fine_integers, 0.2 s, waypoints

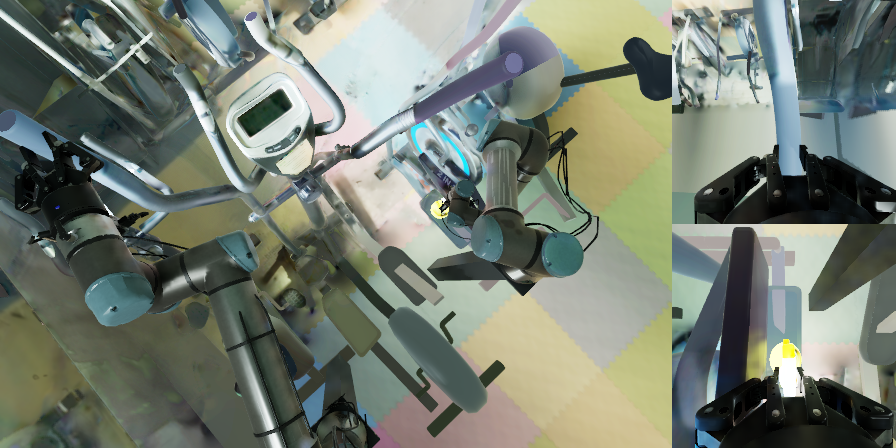R 250 -563 381, -4 -1 -100, 2 100 -1, 31. L 820 297 1614, 98 -9 -15, 10 100 0, 36. Camera 342 92 2190, 11 -10 -99, -68 -74 0
25013,-56270,38127,-373,-31014,208,3068,81977,29690,161381,838,17203,-694,3630

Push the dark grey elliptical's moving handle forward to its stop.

24944,-56257,37857,-384,-30994,195,17,83678,29627,161078,840,17214,-670,3552
